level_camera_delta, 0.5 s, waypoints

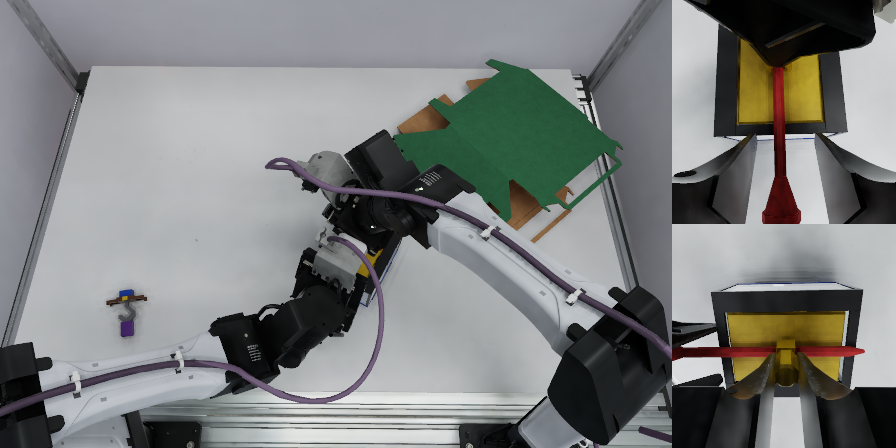R 38 717 304, -43 87 22, 49 2 87, 19. L 8 744 234, 44 49 76, 87 0 -50, 43. Camera 860, 0 91 42, 100 0 0

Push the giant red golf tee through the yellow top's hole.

R504501504502501498481 L499497500501499500501
